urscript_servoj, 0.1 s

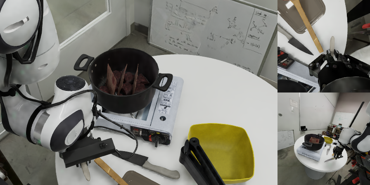R joints 12 34 -1 -147 0 177 -48, 386 81 57, -6 0 -100, -86 51 5, 18. Camera 87 -369 941, 53 41 -74, 61 -79 0
servoj([0.2025, 0.5881, -0.0121, -2.5642, -0.0087, 3.0910, -0.8371])
rq_move(199)

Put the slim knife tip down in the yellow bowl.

servoj([0.0650, 0.3571, -0.0490, -2.5591, 0.0716, 2.7999, -0.7576])
rq_move(254)
